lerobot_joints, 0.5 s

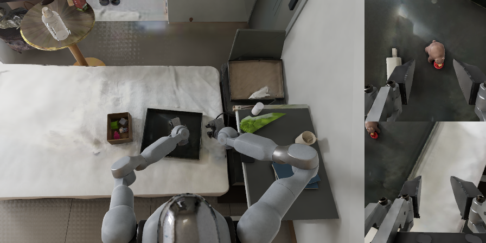R joints 17 42 -84 94 107 -23 30, 551 -190 154, 44 13 -89, 33 -94 3, 37. L joints 15 -80 44 -62 -104 10 -59, 613 6 67, 49 0 -87, 28 -95 16, 49. Camera 41 17 1451, 41 -2 -91, -3 -100 1
{"right_j1.pos": 17.3, "right_j2.pos": 42.2, "right_j3.pos": -84.4, "right_j4.pos": 94.0, "right_j5.pos": 107.1, "right_j6.pos": -23.3, "right_j7.pos": 29.7, "right_grip.pos": 37, "left_j1.pos": 14.7, "left_j2.pos": -80.5, "left_j3.pos": 43.7, "left_j4.pos": -61.8, "left_j5.pos": -104.2, "left_j6.pos": 10.4, "left_j7.pos": -59.5, "left_grip.pos": 50}

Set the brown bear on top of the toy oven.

{"right_j1.pos": 18.8, "right_j2.pos": 42.8, "right_j3.pos": -86.6, "right_j4.pos": 94.0, "right_j5.pos": 108.1, "right_j6.pos": -22.2, "right_j7.pos": 29.3, "right_grip.pos": 38, "left_j1.pos": 14.8, "left_j2.pos": -81.6, "left_j3.pos": 44.0, "left_j4.pos": -60.5, "left_j5.pos": -103.9, "left_j6.pos": 10.0, "left_j7.pos": -59.3, "left_grip.pos": 50}
